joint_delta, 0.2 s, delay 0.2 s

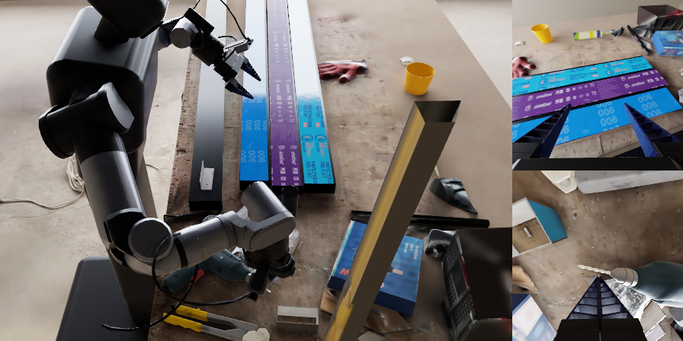R joints -33 -59 30 -96 -63 83 54, 354 -308 20, 0 0 -100, -92 39 0, 2. L joints 26 36 27 -142 57 58 97, 340 321 175, 78 -22 -58, -26 -96 1, 103. Camera 301 -974 1044, 2 72 -69, 100 -3 0

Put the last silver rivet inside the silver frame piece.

R479457463444449557526498
